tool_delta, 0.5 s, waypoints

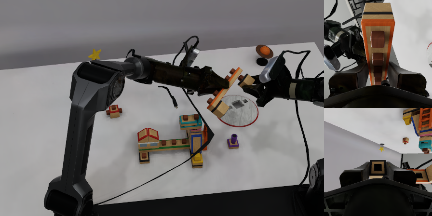R 254 826 858, -71 42 56, -57 12 -81, 31. L 167 809 834, 95 30 0, -28 90 33, 31. Camera 1047, 0 73 68, 100 0 0

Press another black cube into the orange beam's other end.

R495499503500499500469 L499500500500500500469
